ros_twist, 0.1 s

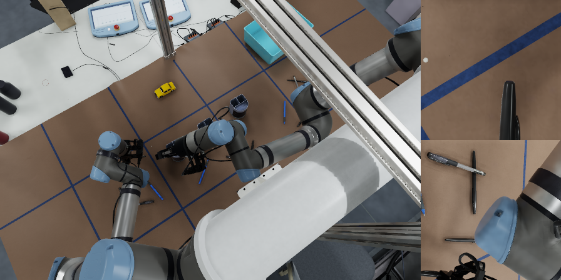R 378 340 359, 36 65 -67, 1 71 70, 26. L 556 472 59, 4 0 -100, -84 55 -3, 9. Camera 61 329 1361, 25 -17 -95, -56 -83 0

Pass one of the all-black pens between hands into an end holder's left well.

right_twist: {linear: {x: 0.000, y: 0.000, z: 0.000}, angular: {x: 0.00, y: 0.00, z: 0.00}}
right_gripper: {position: 0.026}
left_twist: {linear: {x: -0.127, y: -0.047, z: 0.178}, angular: {x: -0.57, y: 0.21, z: 0.34}}
left_gripper: {position: 0.000}
